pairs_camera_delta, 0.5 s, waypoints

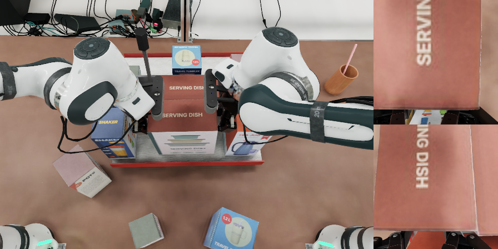R 105 -10 752, -23 46 86, 0 -88 47, 53. L -127 -4 765, 17 42 89, 0 90 -43, 50. Camera 926, 2 -44 -90

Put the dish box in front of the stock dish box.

R: position x=+13 y=+8 z=+33 rotation rx=+1.9 ry=+2.3 rz=-2.8 grip=-1 | L: position x=-18 y=+9 z=+12 rotation rx=-1.5 ry=-0.8 rz=-0.8 grip=+1
